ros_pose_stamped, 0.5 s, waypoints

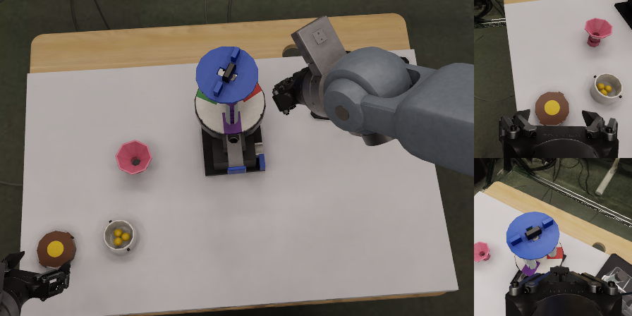R 588 -49 254, 43 25 -87, 50 -87 0, 0. L 376 362 72, 53 -13 -84, -24 -97 0, 82. Camera 175 44 1147, 32 -2 -95, -7 -100 0
right_pose: {position: {x: 0.5883, y: -0.0495, z: 0.2542}, orientation: {x: -0.934, y: -0.247, z: -0.250, w: 0.068}}
right_gripper: {position: 0.0000}
left_pose: {position: {x: 0.3762, y: 0.3615, z: 0.0723}, orientation: {x: 0.951, y: -0.118, z: 0.282, w: 0.033}}
left_gripper: {position: 0.0819}

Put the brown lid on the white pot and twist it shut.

right_pose: {position: {x: 0.5870, y: -0.0509, z: 0.2533}, orientation: {x: -0.934, y: -0.248, z: -0.249, w: 0.068}}
left_pose: {position: {x: 0.3676, y: 0.3681, z: 0.0672}, orientation: {x: 0.952, y: -0.117, z: 0.281, w: 0.033}}
left_gripper: {position: 0.0820}
